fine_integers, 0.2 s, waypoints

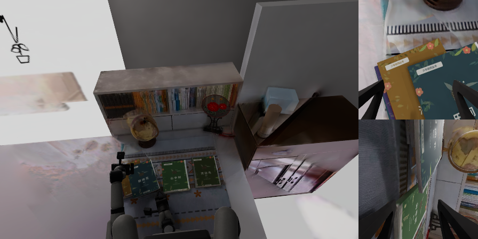R 375 96 52, 91 21 -35, 34 7 94, 55. L 549 309 123, 66 -8 -75, -8 -100 3, 90. Camera -113 -13 1204, 70 -4 -71, -8 -100 -3
37493,9586,5221,13266,16561,11519,5524,54920,30899,12310,28812,-921,10919,8992

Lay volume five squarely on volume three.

37542,14081,5244,12990,16591,11866,5521,54919,30875,12307,28880,-754,10983,8938
